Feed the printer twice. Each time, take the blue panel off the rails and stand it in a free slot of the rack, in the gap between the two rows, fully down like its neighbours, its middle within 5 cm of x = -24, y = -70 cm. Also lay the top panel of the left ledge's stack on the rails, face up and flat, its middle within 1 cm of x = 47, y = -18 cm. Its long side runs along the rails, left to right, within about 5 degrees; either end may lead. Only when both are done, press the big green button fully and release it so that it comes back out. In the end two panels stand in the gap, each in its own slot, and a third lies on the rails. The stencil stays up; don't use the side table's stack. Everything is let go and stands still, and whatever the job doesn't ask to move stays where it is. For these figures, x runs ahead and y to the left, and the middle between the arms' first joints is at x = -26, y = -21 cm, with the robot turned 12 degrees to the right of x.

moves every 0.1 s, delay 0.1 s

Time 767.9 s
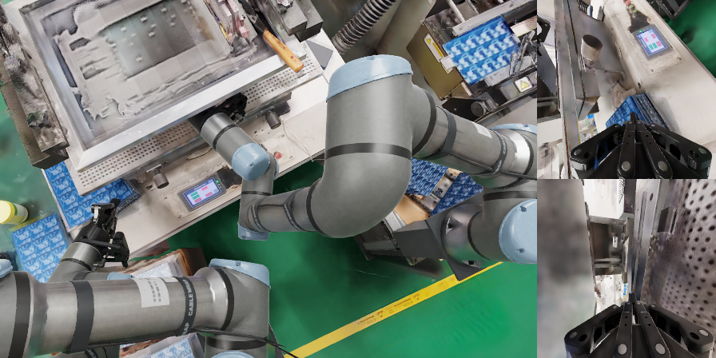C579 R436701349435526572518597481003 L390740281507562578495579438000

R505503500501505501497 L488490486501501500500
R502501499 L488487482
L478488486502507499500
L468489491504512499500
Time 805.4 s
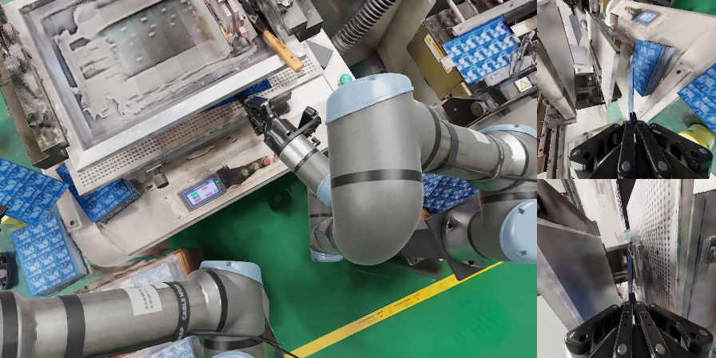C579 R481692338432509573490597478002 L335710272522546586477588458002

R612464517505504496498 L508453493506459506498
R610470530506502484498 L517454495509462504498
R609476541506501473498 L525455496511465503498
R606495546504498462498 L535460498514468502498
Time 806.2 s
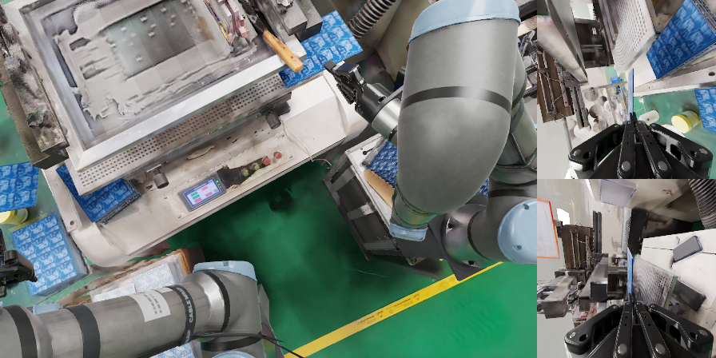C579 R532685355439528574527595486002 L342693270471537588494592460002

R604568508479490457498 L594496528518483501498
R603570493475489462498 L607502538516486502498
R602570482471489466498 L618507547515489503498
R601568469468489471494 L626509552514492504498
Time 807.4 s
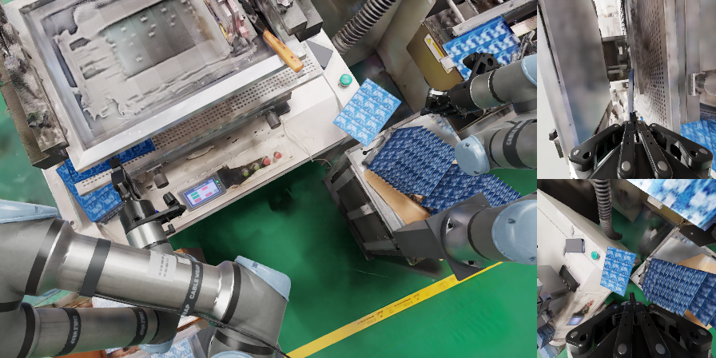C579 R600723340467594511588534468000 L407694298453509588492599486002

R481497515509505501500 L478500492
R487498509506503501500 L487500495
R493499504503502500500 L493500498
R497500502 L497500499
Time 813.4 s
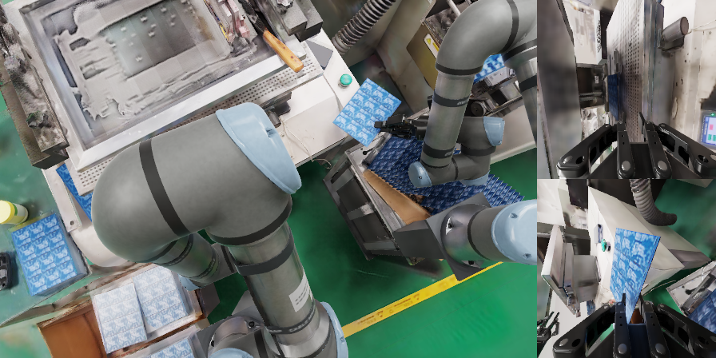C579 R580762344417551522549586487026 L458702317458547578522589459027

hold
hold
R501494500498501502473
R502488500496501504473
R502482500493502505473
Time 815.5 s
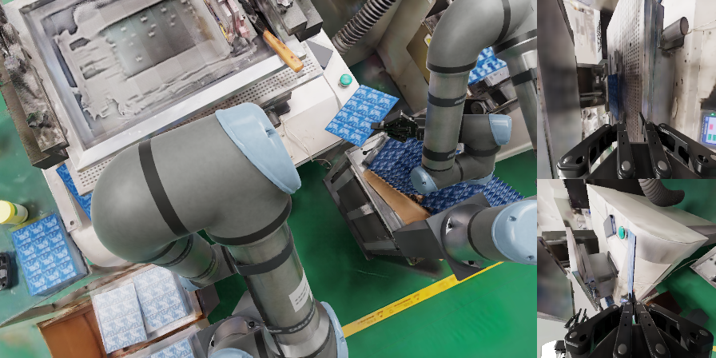C579 R571743337413546518539587470002 L458702317458546578522589459027

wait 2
R502494497498497495498
R503488493496493490498
R513480487493489482498
R522473480491486477498
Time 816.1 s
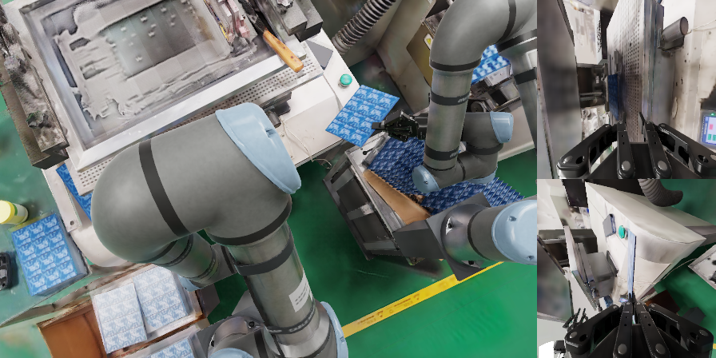C579 R571742336414549516543585470002 L458702317458546578522589459027

R537468473490486475498
R550465467490487474498
R564465463490489475498
R573465460491491476498
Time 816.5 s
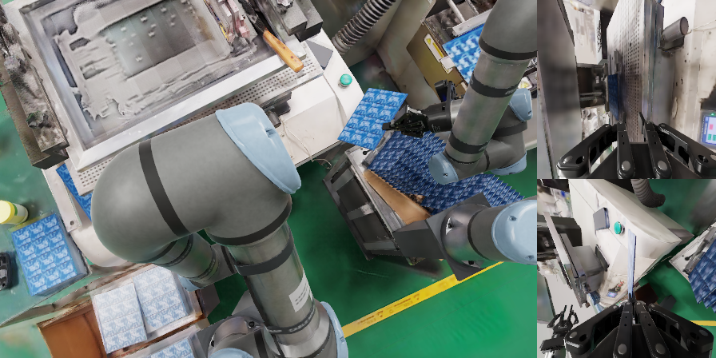C579 R578734333425566503562572471002 L458702317458546578522589459027

R581467458491494478498
R586468456492496480498
R590472453493498482498
R591475451494500483498
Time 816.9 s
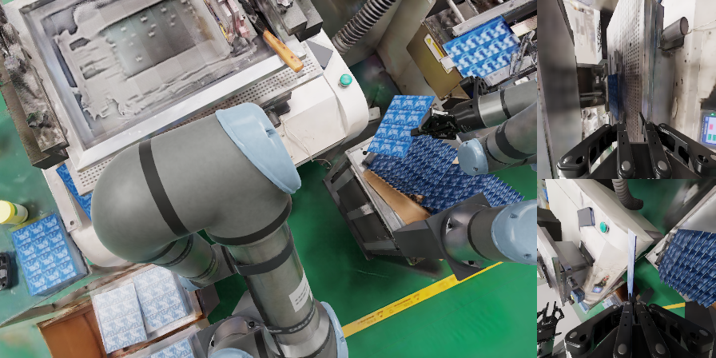C579 R596727325438578495576558470002 L458702317458546578522589459027

R590484449495503485498
R588492448495505486498
R586501447495508488498
R584508447494510489498
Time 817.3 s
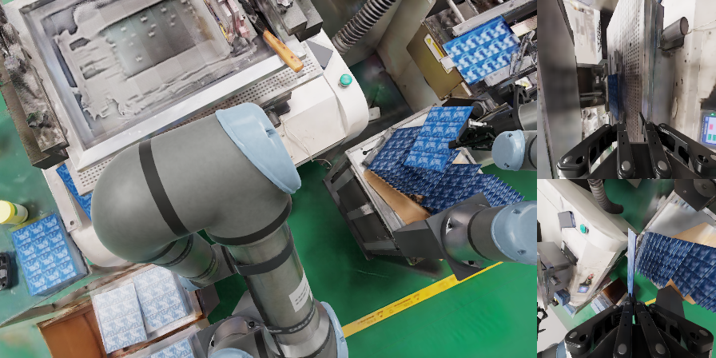C579 R618722315449586493582546467002 L458702317458546578522589459027

R581512444491512492498
R579515443489514493498
R570521444487515496498
R561528445486516498498
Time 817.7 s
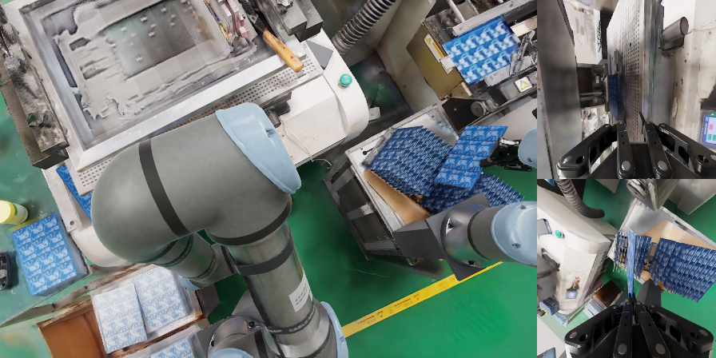C579 R639725303456589492582537457002 L458702317458546578522589459027

R541535458488513500498
R524540471491510501498
R512532483494506501498
R505522492497504501498
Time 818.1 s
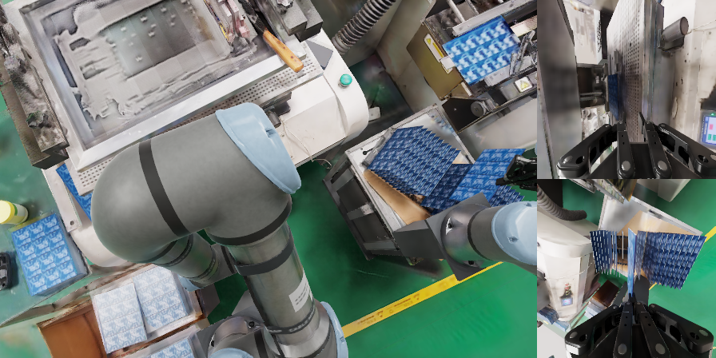C579 R650733293456589488577531444002 L458702317458546578522589459027

R502513496
R501507498
R501503499
hold
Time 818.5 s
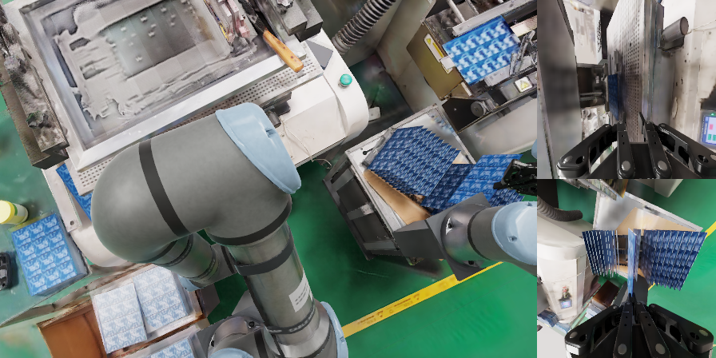C579 R651737291455589488576530442002 L458702317458546578522589459027

hold
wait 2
R497512503499499501498
R493524505
R488546510498499502498
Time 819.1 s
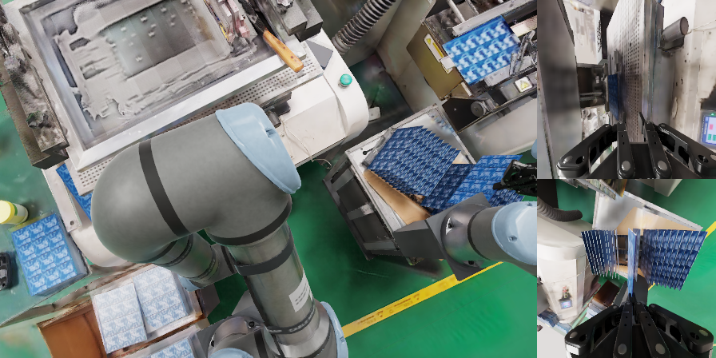C579 R651738291455588487575530442002 L458702317458546578522589459027

R483563514
R478577517
R476585519
R477579517
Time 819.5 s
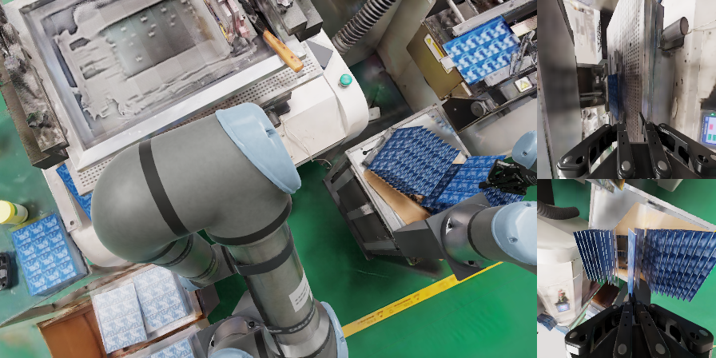C579 R648751295454588486575530442002 L458702317458546578522589459027

R480570514
R485550509
R490532506
R494518503
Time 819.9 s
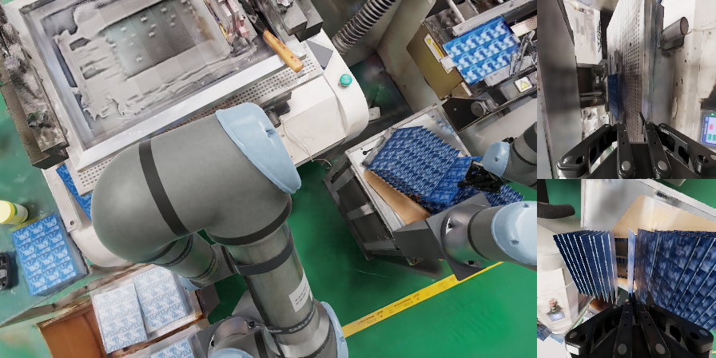C579 R643768298454587486575530442002 L458702317458546578522589459027

R497508502
R499504501
hold
hold
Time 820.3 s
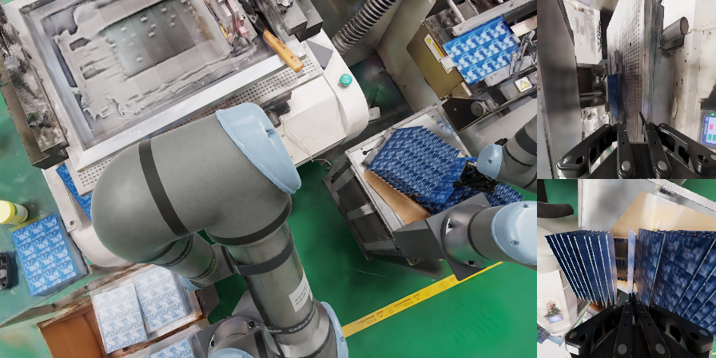C579 R642771298454587486575530442002 L458702317458546578522589459027

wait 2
R499502501
R499505501500499501498
R498507501
R497509502
R497509502
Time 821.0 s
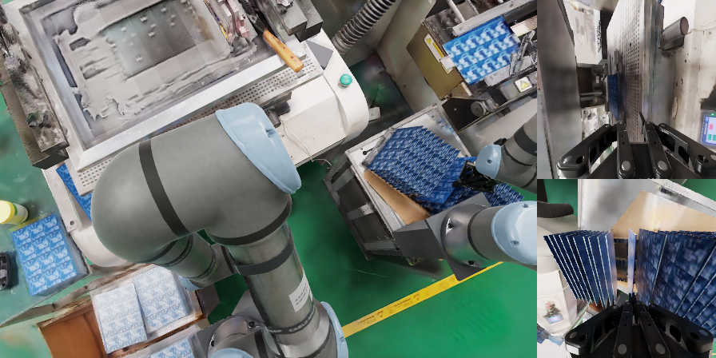C579 R642772299453587485575531442002 L458702317458546578522589459027

R497509502
R498507501
R499504501
R499502501
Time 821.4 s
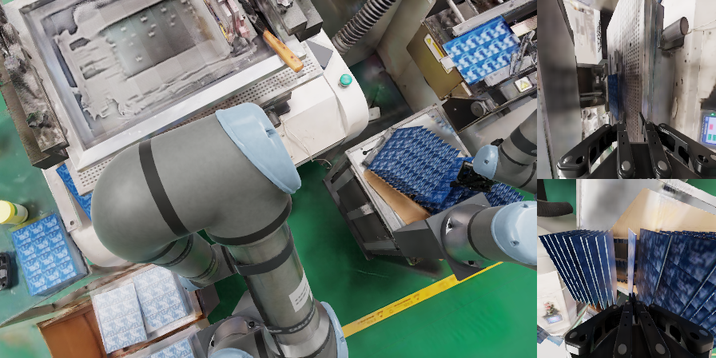C579 R641774299453587485576531442002 L458702317458546578522589459027

hold
hold
hold
R500500500500500500514
R500500499500500500511
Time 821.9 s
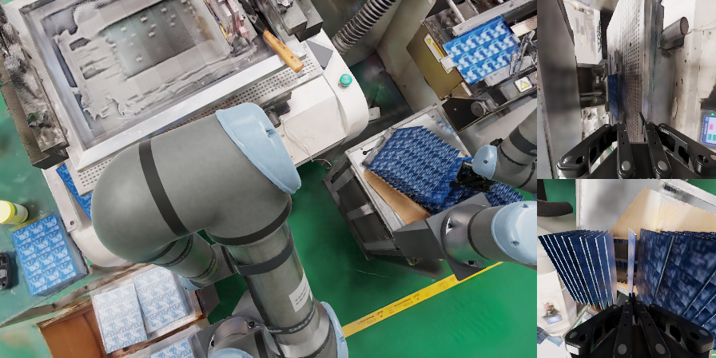C579 R641775299453587485576531442002 L458702317458546578522589459027

R501499499500500500511
R502498498500500500511
R504489496
R507480494
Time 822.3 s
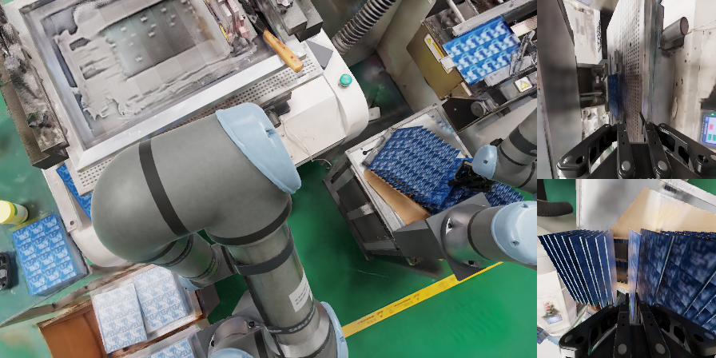C579 R641774299453587485576531442014 L458702317458546578522589459027

R511463490
R514449487
R515446486
R514448486
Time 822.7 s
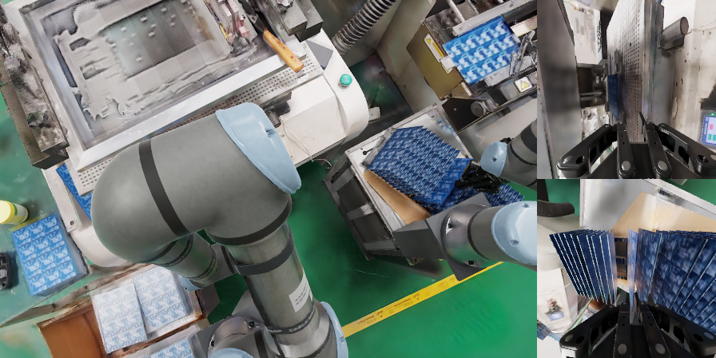C579 R644767298453587485576531442013 L458702317458546578522589459027

R510462489
R506475492
R503486495
R502493497
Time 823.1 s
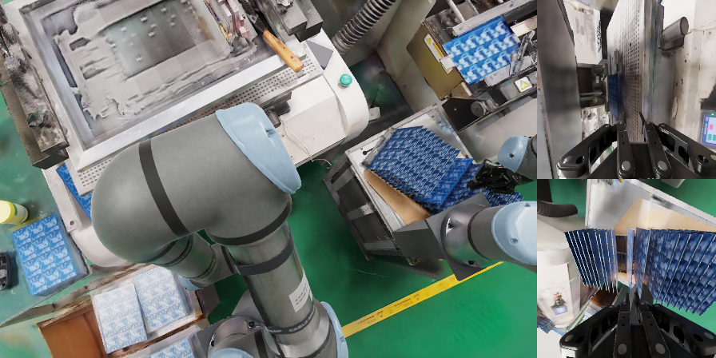C579 R646757295453587485576531442013 L458702317458546578522589459027

R501497498
hold
R500502500
R500503501
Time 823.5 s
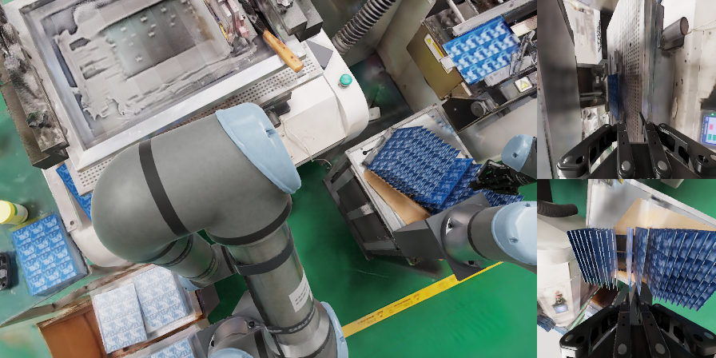C579 R647755295453587485576531442013 L458702317458546578522589459027

R500503501
R500503501
R500503501
R499503501
R499503501
R500503501
R500503501
R500502501
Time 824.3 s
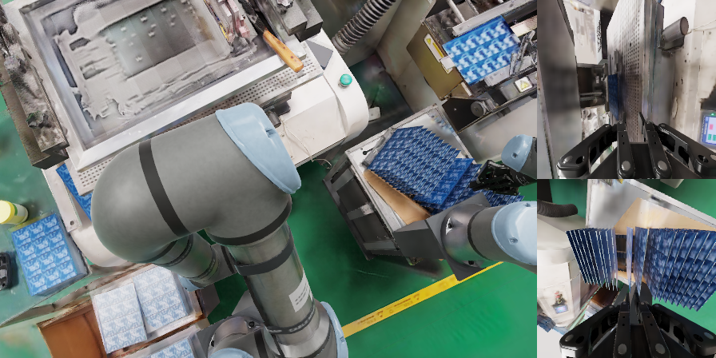C579 R647755294453587485576531442013 L458702317458546578522589459027

R500502501
R500490505503500500486
R501478509506499501486
R495459527515498502486
R489444544523497504490
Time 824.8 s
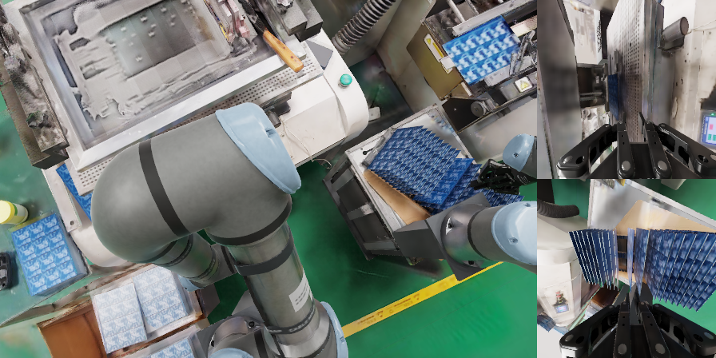C579 R647753296453587487576532443009 L458702317458546578522589459027

R480434562530496505495
R473429574535496505500
R465429583537496505500
R459431588537497505500
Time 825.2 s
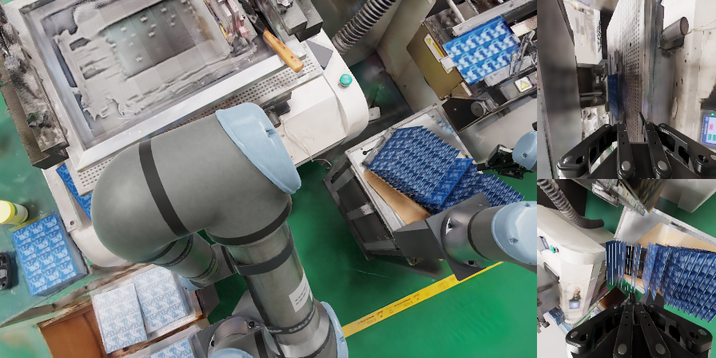C579 R643739308449586505575547454000 L458702317458546578522589459027

R449440590533498506500
R440448591529499506500
R428464588523501507500
R419478584517503507500
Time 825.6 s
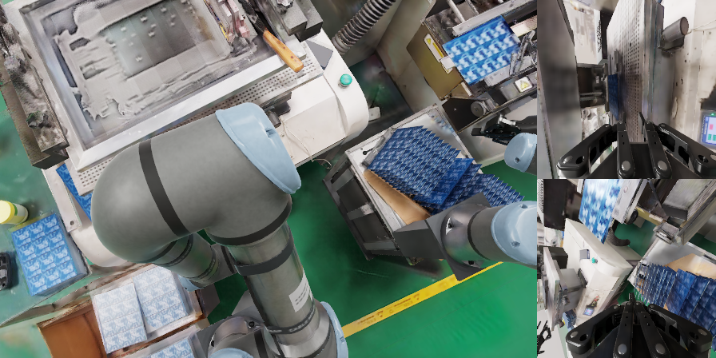C579 R631724330445579528573561470000 L458702317458546578522589459027

R411493578511505508500
R405505573507507508500
R402517569503509508500
R401525566500511508500
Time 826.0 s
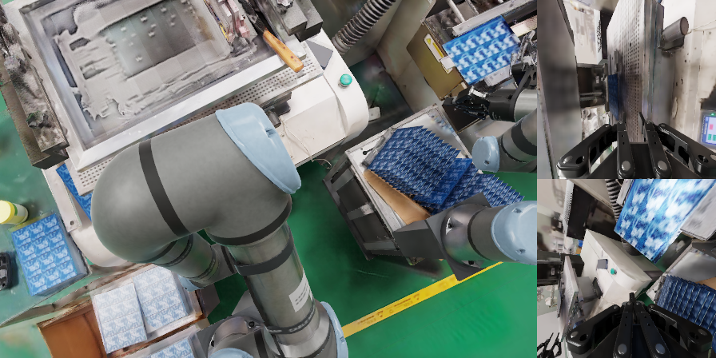C579 R611721349442572538569568475000 L458702317458546578522589459027

R401532564499513507500
R401537562497514507500
R402542560497515507500
R402545559496516508500
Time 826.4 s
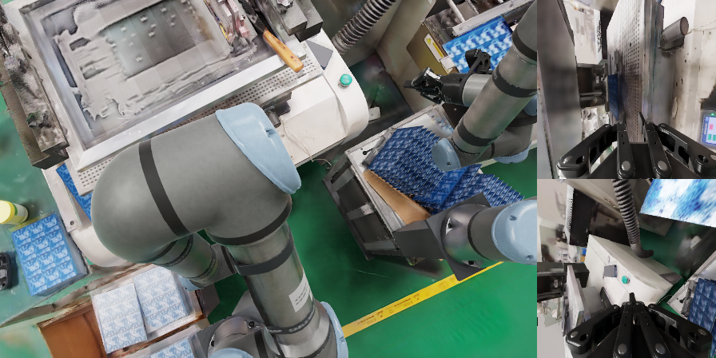C579 R588728364443569543562571468000 L458702317458546578522589459027

R408554554497514507500
R414561550497513507500
R435564537498509505500
R454564525499506504500
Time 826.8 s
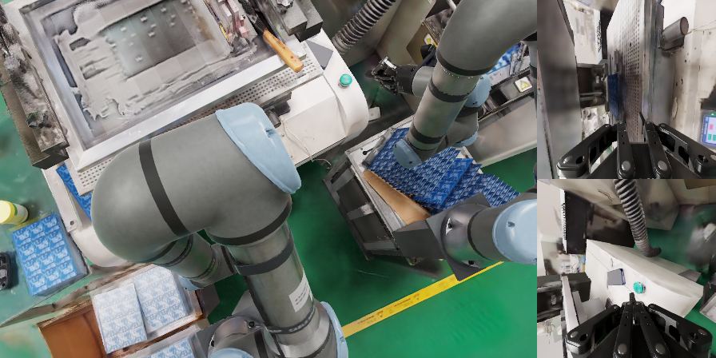C579 R566740377444568548553573458000 L458702317458546578522589459027

R472552514499503502500
R484541506
R492530502
R495522499
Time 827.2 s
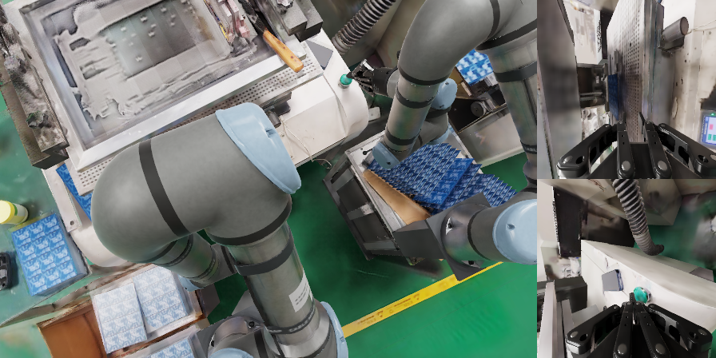C579 R557752382445567550550574456000 L458702317458546578522589459027

R497515499
R498510498
R498507498
R499505498
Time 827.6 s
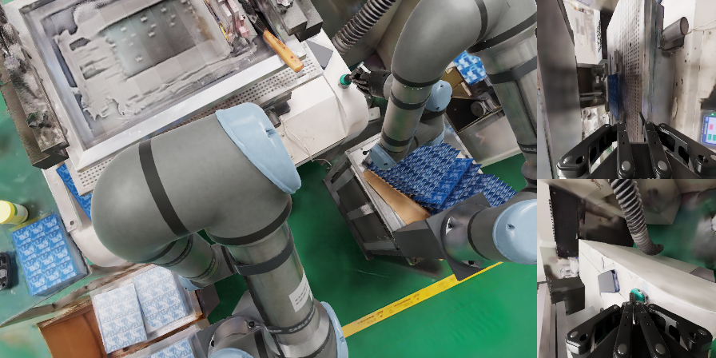C579 R557756382445567550550574455000 L458702317458546578522589459027

R499504498
R499503498
R499503498
R499503498
R499503498
R499503498
R499503498
R499503498
R499503498
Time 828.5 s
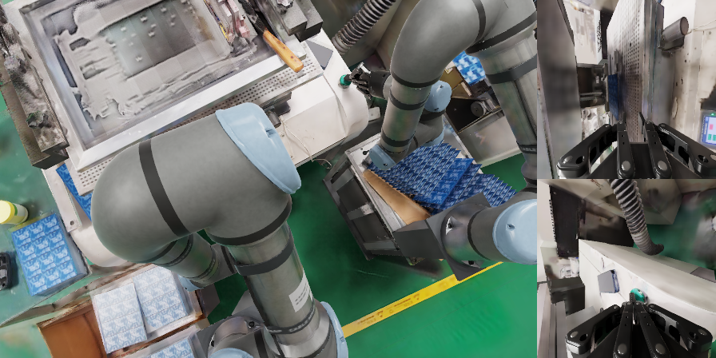C579 R556756382445567550550574456000 L458702317458546578522589459027

R499503498
R499503498
R500484497499500500536
R501465497499500500536
R509444489500500500536
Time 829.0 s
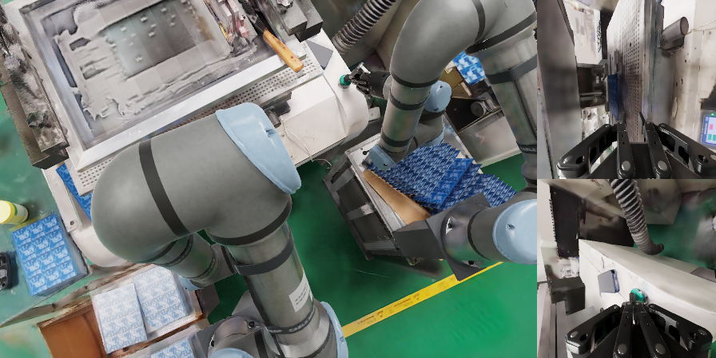C579 R556755382445567550550574455000 L458702317458546578522589459027

R516426482500500500536
R521427478500500500525
R525433476500500500511
R519452481
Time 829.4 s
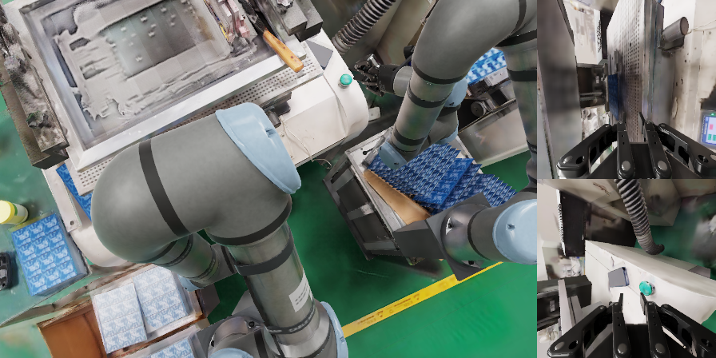C579 R559740379445567549550574455036 L458702317458546578522589459027

R514469487
R508483492
R504491496
R502496498
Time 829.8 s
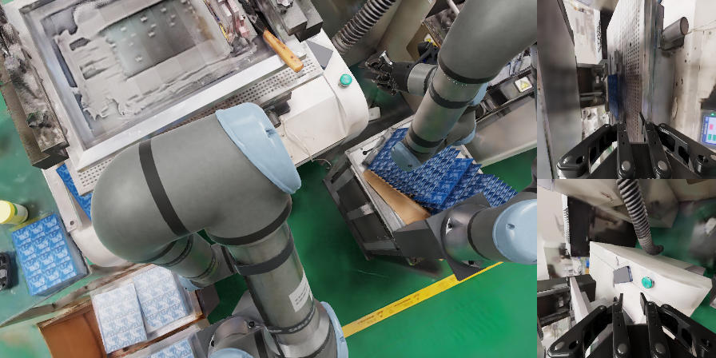C579 R563731375445567549550574455036 L458702317458546578522589459027

R501498499
hold
hold
hold
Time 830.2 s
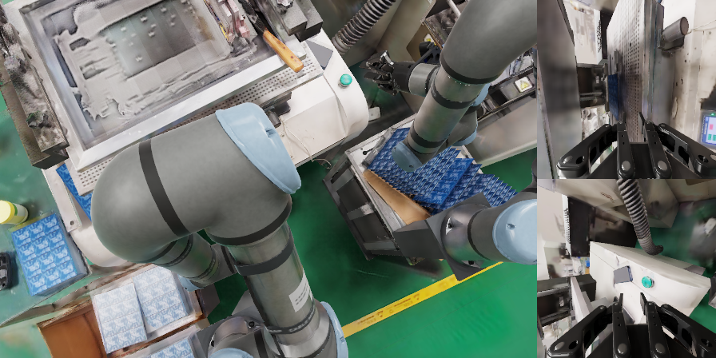C579 R563731375445567549550574455036 L458702317458546578522589459027

hold
hold
hold
hold
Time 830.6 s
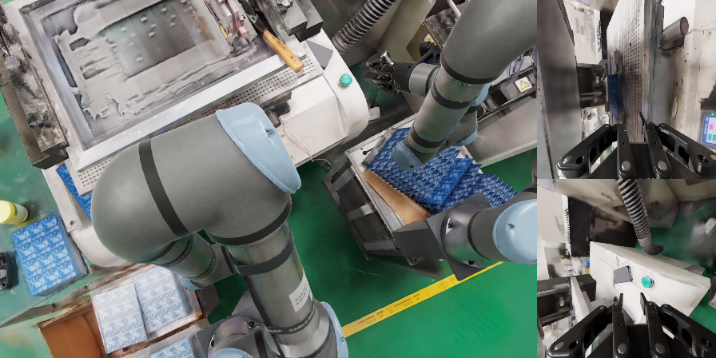C579 R564731375445567549550574455036 L458702317458546578522589459027

hold
hold
hold
hold
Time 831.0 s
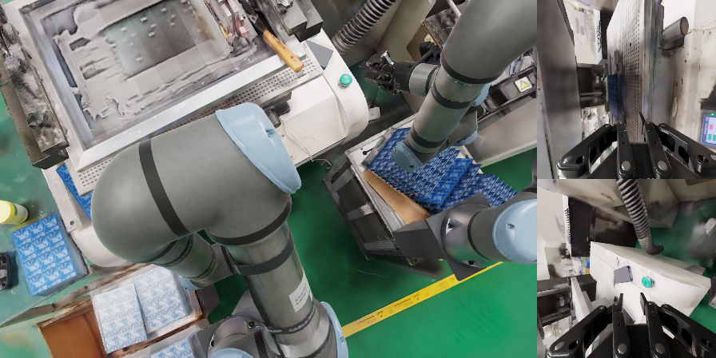C579 R564730375445567550550574455036 L458702317458546578522589459027

hold
hold
hold
hold
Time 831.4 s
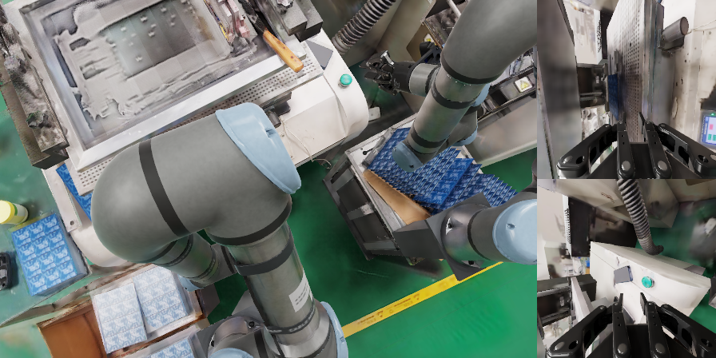C579 R564730375445567550550574455036 L458702317458546578522589459027

done
